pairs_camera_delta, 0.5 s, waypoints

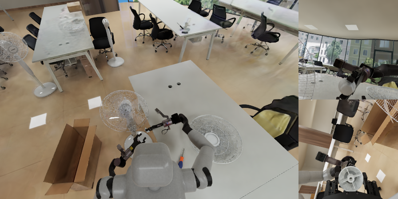R -12 253 1091, -93 35 -5, 8 33 94, 50. L -56 303 1071, 66 -72 20, 66 43 -62, 48. Camera 1189, -3 -65 -76

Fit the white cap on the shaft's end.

R: position x=+0 y=-2 z=+0 rotation rx=+0.1 ry=+0.0 rz=+0.2 grip=-12 | L: position x=+22 y=-30 z=+13 rotation rx=+0.0 ry=+0.0 rz=+0.2 grip=-1
